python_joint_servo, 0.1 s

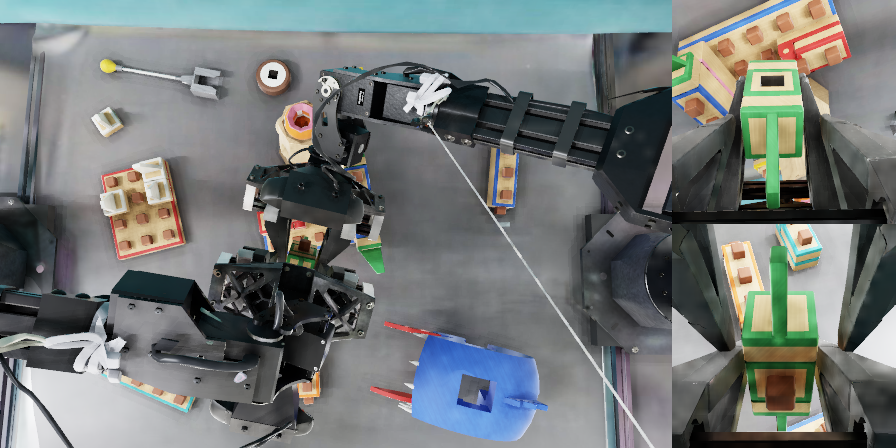R joints -22 30 -7 -124 -82 61, 14 17 142, -79 22 -57, 21 97 8, 31. L joints -9 17 -9 21 72 91, 4 19 174, 35 2 -94, 20 98 10, 47. Camera -13 -23 721, 12 0 -99, 2 -100 0
right.servo_j([-0.384, 0.531, -0.121, -2.171, -1.429, 1.070])
right.gripper.move(0.031)
left.servo_j([-0.157, 0.305, -0.148, 0.369, 1.256, 1.585])
left.gripper.move(0.047)

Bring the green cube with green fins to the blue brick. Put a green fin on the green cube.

right.gripper.move(0.000)
left.servo_j([-0.186, 0.295, -0.231, 0.364, 1.340, 1.596])
left.gripper.move(0.048)
